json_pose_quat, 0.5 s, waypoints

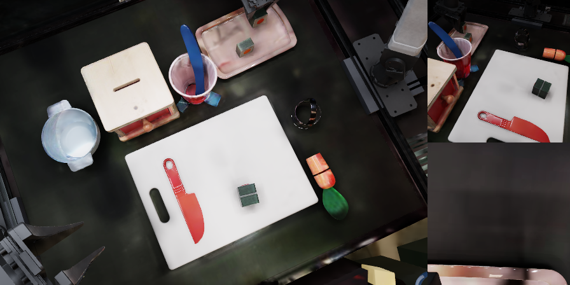R 258 -259 27, 25 4 -97, 9 -100 -2, 34. L -90 202 246, 30 -82 -49, -94 -35 1, 45. Camera -117 14 735, 17 -8 -98, -40 -92 0
{"right": {"position": [0.258, -0.259, 0.027], "rotation": [0.014, -0.991, -0.042, -0.129], "gripper": 0.034}, "left": {"position": [-0.090, 0.202, 0.246], "rotation": [0.290, 0.710, -0.492, 0.412], "gripper": 0.045}}

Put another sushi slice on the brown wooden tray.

{"right": {"position": [0.262, -0.263, 0.027], "rotation": [0.011, -0.990, -0.032, -0.135], "gripper": 0.000}, "left": {"rotation": [0.289, 0.710, -0.492, 0.412], "gripper": 0.044}}
